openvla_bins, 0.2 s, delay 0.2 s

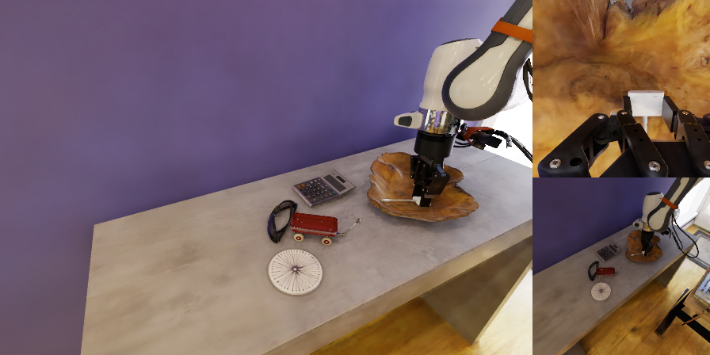R 379 50 683, 1 92 39, -5 39 -92, 37. Camera 453, -3 -84 -54

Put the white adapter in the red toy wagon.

103 123 115 133 131 129 0
